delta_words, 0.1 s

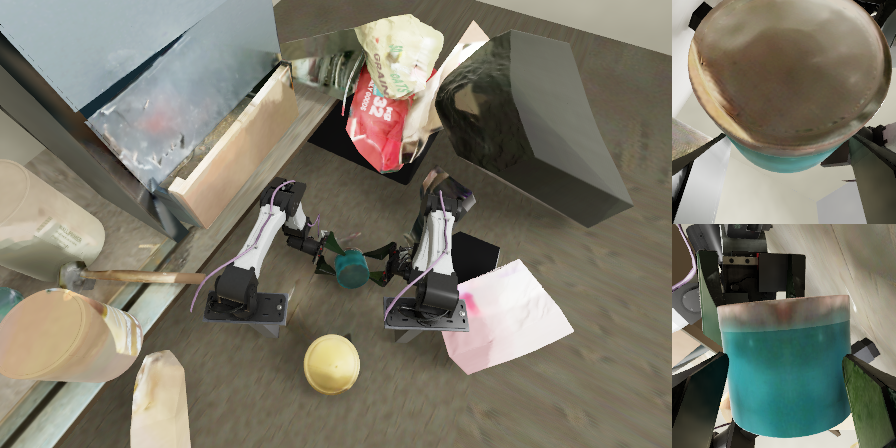R 101 1102 414, -81 38 44, 7 81 -59, 82. L -5 1089 413, 93 18 -32, 34 -77 54, 84. Camera 1234, -1 89 46, 100 1 0

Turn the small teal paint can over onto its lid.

R left 13 up 12 near 13 tipnear 17 cw 3 tipleft 8 close 2 L right 1 down 1 away 9 tipnear 15 ccw 2 tipleft 9 close 2
